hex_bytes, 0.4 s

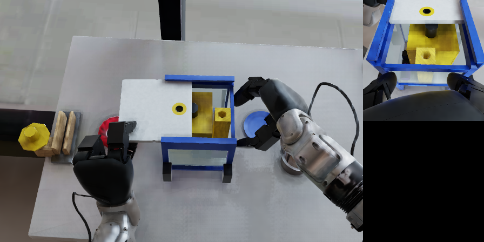R 91 655 364, -74 67 -1, 0 1 100, 68, tips -20 43 130, -22 122 124, -50 42 52. L -87 627 340, 14 10 98, -7 -99 11, 7, tips -8 68 118, -4 84 120, 41 35 57. Camera 773, -1 87 49, 100 1 0

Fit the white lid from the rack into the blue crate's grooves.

8008008008008008004768008008008008008008008008007707FC81A80482580FFFF800800800800800800800800800
